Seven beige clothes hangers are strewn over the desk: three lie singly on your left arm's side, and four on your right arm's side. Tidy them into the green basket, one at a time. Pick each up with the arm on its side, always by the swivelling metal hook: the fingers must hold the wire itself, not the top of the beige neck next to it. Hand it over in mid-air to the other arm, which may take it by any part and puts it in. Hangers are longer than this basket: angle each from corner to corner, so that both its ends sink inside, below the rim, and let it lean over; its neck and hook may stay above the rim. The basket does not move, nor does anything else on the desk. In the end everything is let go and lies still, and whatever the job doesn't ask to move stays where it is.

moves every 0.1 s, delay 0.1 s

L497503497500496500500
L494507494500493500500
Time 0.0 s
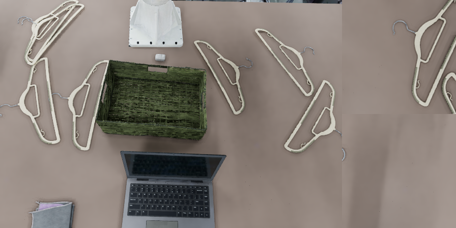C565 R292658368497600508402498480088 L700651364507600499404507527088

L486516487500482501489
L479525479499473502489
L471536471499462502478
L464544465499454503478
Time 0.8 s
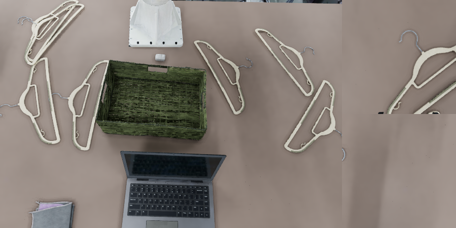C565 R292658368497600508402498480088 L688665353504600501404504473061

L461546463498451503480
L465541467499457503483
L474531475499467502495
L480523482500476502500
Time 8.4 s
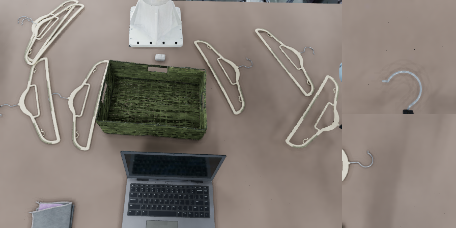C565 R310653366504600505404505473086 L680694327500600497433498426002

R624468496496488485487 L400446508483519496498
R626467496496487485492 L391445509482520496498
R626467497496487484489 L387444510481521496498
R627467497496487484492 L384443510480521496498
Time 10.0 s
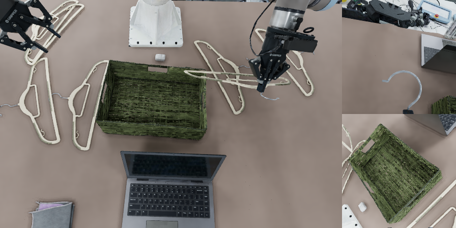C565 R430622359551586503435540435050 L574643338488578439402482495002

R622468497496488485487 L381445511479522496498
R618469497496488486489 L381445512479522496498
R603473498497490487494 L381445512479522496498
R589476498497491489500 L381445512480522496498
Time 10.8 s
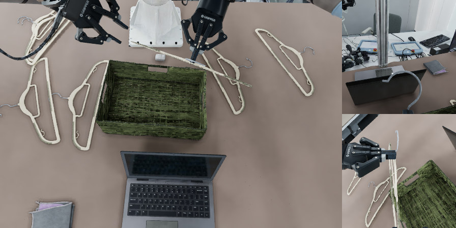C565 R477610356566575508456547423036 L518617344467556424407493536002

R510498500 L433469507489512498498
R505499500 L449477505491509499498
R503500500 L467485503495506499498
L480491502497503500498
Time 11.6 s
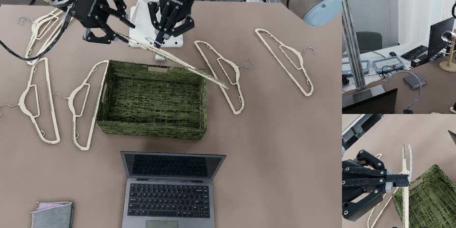C565 R481609356567574508458547423036 L497608346458547423412500548002

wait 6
R505505501501500501500
R511511501
R519520503503501501500
R526527503503501501500
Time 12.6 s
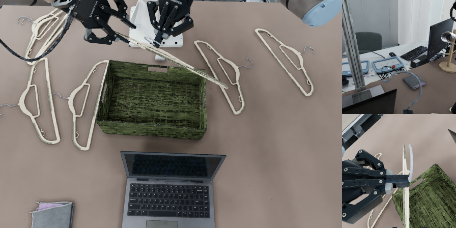C565 R482610356567574508457547423036 L497608346458547423412500548002

R528530504
R529530504
R523523504501500500464
R516517503500500500464
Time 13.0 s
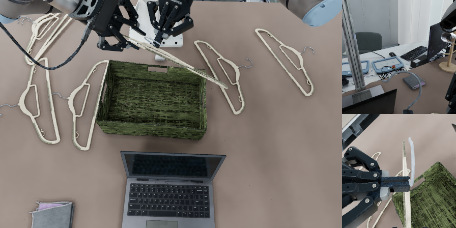C565 R488617357566574510456549424036 L497608346458547423412500548002

R510510502500500500464
R506505501
R503503500500500500473
R502501500500500500489
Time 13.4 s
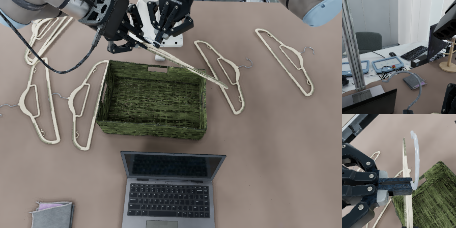C565 R491620358566574510456549424009 L497608346458547423412500548002

R501501500500500500495
R501500500500500500495
R501500500500500500495
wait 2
L499499500500501500534
L499499500500501500534
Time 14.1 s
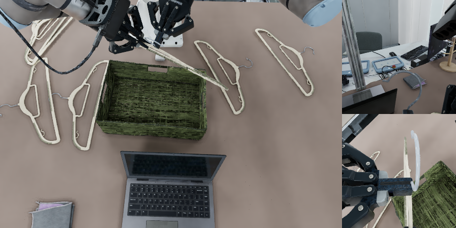C565 R491620358566574510456549424005 L497608346458547423412500548002

L500498502500501500534
L501497503500500500534
L509491515500499500522
L516486526500498500507
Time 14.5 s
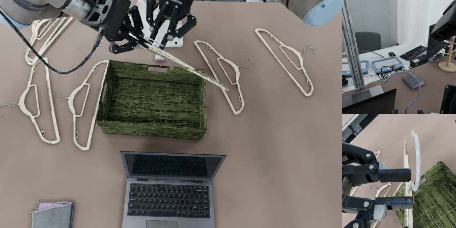C565 R491620358566574510456549424005 L497608347457547423413500549033

L524489536502494502500
L531493542505490504500
R499500500500499500495 L539510541509480509500
R499500499499498500495 L545526538513472512500
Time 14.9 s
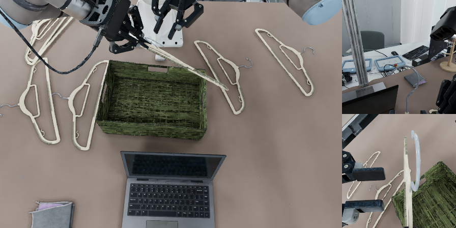C565 R491620358566574510456549424005 L502605354460548422410498545036

R498501498497494500495 L551541536517463516500
R497502496495491500495 L555552535520457518500
R495504493490483501495 L557558535521454520500
R494507491487476502495 L559561536522452521500
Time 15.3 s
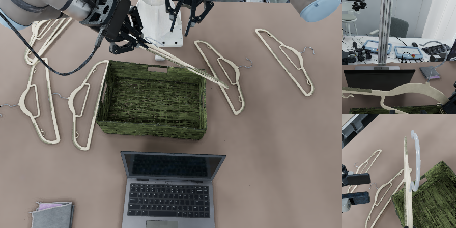C565 R491620357566575511460547422005 L514614363476556420403482517036

R493511488484470503495 L560562536522450521500
R492514487481465503495 L561563537522450521500
R491517486480463503495 L561564537523449521500
R490520485479461503495 L561564538523449521500
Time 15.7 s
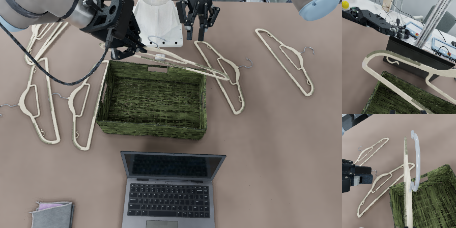C565 R489623355560578516478536409005 L528629371497568427410467473036

R490524485479461503495 L561565538523449521500
R490527485479460504495 L562564537523449520500
R490530485480462504495 L561564537523449520500
R490532486481463503495 L560564537524449520500
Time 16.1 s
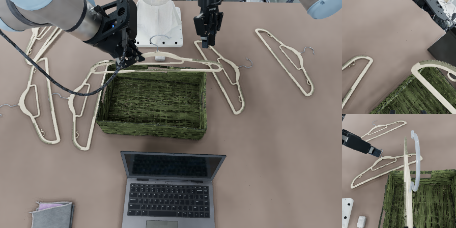C565 R487628352552583520509519402005 L542645380511582444436463433036

R491532488483468503495 L559564537524449521500
R493531490485472502495 L559564537524449521500
R495526493489478502495 L558563537523450521500
R497520495492484502495 L557562536523451520500
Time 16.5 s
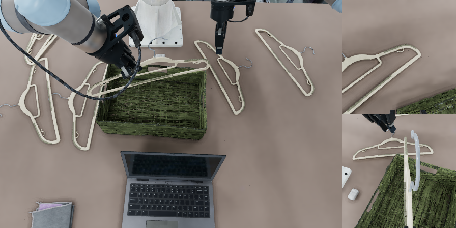C565 R485636349544587521535505407005 L557660388514594468477472407036

R498514497495490501495 L552556533521455518500
R499509499497494501495 L547551530519460517500
R500506500498496500495 L538540523515468513500
R500503500 L530531518512475510500
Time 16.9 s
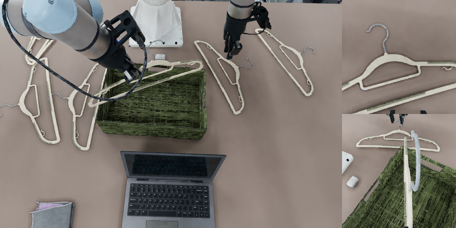C565 R484639347540589521545501411005 L569674396507599490517489402036

R500502500 L521521512508483507500
L514514507506489505500
L509508504503493503500
L505505502502496501500
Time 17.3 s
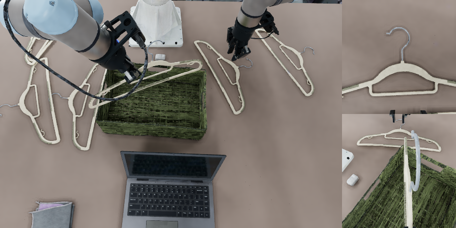C565 R484640347540589521546500411005 L575680400501600499534499406036

L503503501
L502502500
L502501499
hold
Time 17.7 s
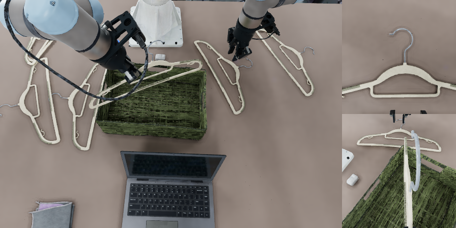C565 R484640347540589521547500412005 L575681400500600500536500407036

hold
hold
hold
hold
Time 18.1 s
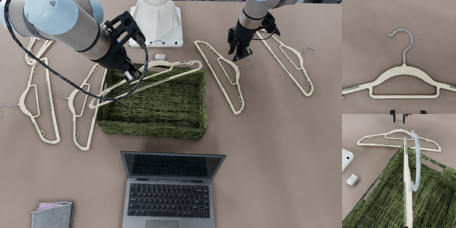C565 R484640347540589521547500412005 L576681400500600500536500407036

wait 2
R501508500 L501502502
R502515500 L504505503
R505526501500499501495 L512513506500500501495
R508535502 L519520509500500500495
R510539504 L527529513500500500484
R512541506 L533535515500500500484
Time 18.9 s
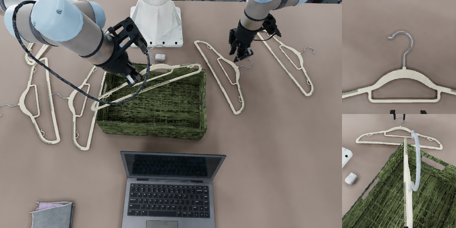C565 R485645348540589521547500412005 L578683401500600500536500407034

R509539505500500499495 L535539516500500500488
R505537503501500497495 L536540517500500500489
R501536504497500494495 L533540515
R497536505494499492495 L530539514
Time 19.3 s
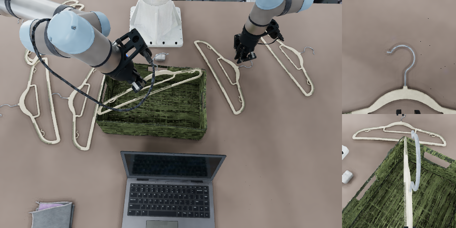C565 R487655349540589521547500412005 L586692404500600500536500407020

R493540508487499488495 L523534511
R490543511481499485495 L518529509
R488546513476499482495 L513522507
R487548515473499480495 L509516505
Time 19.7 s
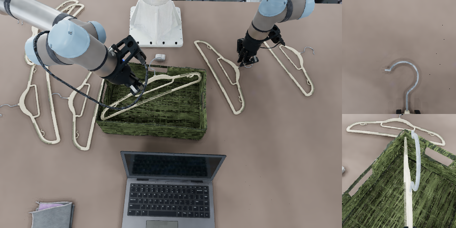C565 R485665350547587513547488413005 L592701406500600500536500407020

R488545516473499480495 L505510503
R488543516473499480495 L503506502
R489537514478499484495 L502503502
R491529511482499487495 L501502502
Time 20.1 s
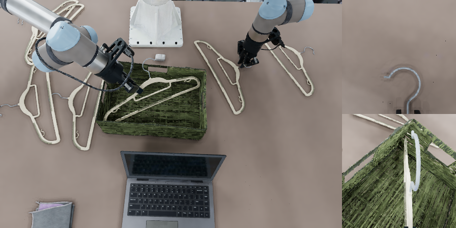C565 R483676354561579495544461419005 L594703407500600500536500407020

R494519508488499491495 L501501502
R496511505493500494495
R498506503496500497495
R499503501
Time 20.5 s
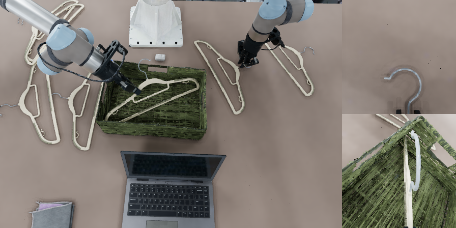C565 R481682356567573486541448425005 L594704407500600500536500407020

R500501501
hold
hold
hold
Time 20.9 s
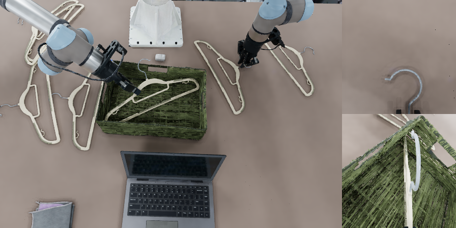C565 R481682356568572485540447425005 L594704408500600500536500407020

R501500500500500500514 L500502499
R501500500500500500513 L501504499
R500499500500500500513 L501505498
R499498500500500500513 L501506498
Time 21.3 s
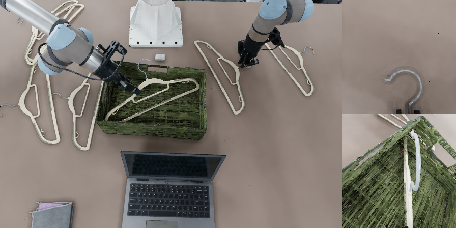C565 R481682356568572485540447425007 L594704408500600500536500407020

R493492501500500500510 L500505498
R487485502 L500504498
R482475503 L500503499
R479467502 L500503499
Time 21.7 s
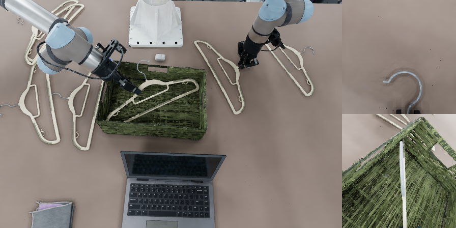C565 R480681357568572485540447425018 L595705407500600500536500407020

R479453502 L499502499
R481442502 L499502499
R484443502 L499501499500500500480
R488448501 L499500499500500500480
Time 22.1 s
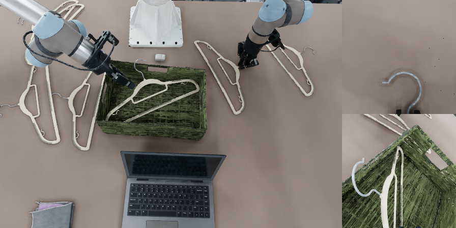C565 R475671357568572485540447425018 L595706407500600500536500407020

R491462501 L499500499500500500480
R494474500
R496484500 L499500499500500500493
R497491499
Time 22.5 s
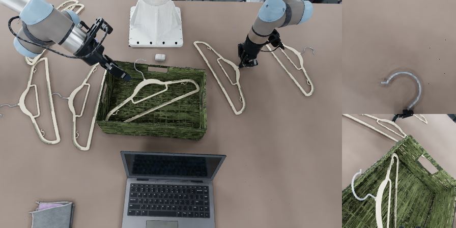C565 R473661358568572485540447425018 L595706407500600500536500407003

R498495499
R499497499
R499498499
R499499499
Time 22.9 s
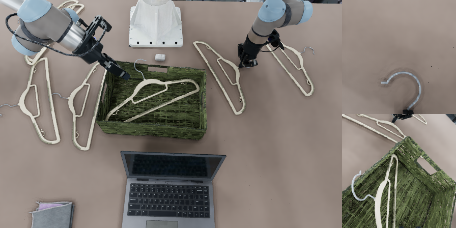C565 R473660358568572485540447425018 L594706407500600500536500407003

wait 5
R501497500502501500500 L500493501
R501494500504503500500 L500486501
R502486500509507500500 L500466500
R504478499513511500500 L500448500
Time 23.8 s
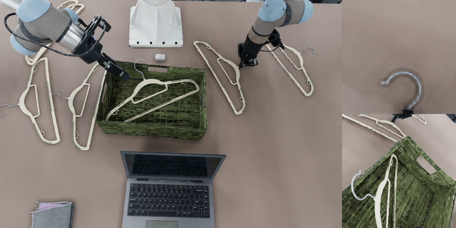C565 R472659358567572485539448424018 L594705407500600500536500407003

R506468499520516499504 L497428497497505498498
R507459499525521499500 L494413495495510496498
R509452499529524499507 L487408490490520491498
R509447499532527500507 L481409486486529488498
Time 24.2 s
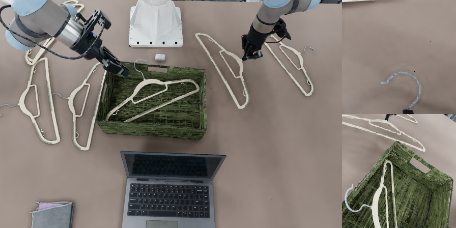C565 R473652358566574488529460413019 L594690407502600498533498406003

R510445499534528500515 L473411480483537484498
R510443499535529500513 L465414476480544481498
R510442499535529500513 L457417470479547480498
R510442499535529500511 L451419466478549479498
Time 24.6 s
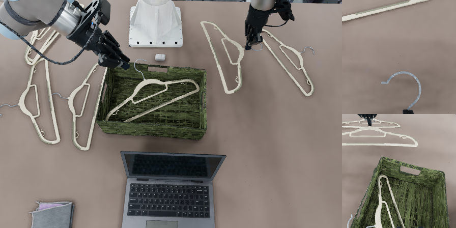C565 R475640357565576494508485401027 L588669402511598483505482402003

R510441499535529500507 L444423462477550478498
R510441499535529500500 L438426459477550478498
R509444499534528500500 L431430455476550478498
R509446499532527500500 L426434452476550478498
